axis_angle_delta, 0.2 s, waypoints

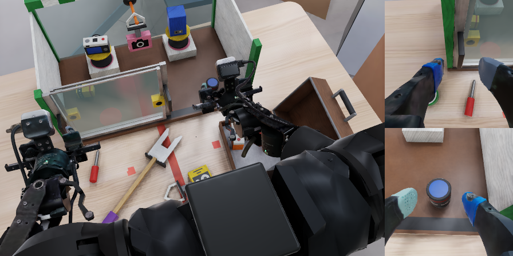R 413 -162 74, 86 -2 -51, -3 -100 0, 54. L 349 209 163, 87 -4 -50, -5 -100 -1, 37. Camera -51 66 787, 45 -16 -88, -34 -94 0

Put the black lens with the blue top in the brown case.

right position: 0.9 0.2 -1.1; rotation: 0.94 0.25 0.25 0.2; gripper: 5.4
left rotation: -0.53 -0.58 -0.63 0.1; gripper: 3.8
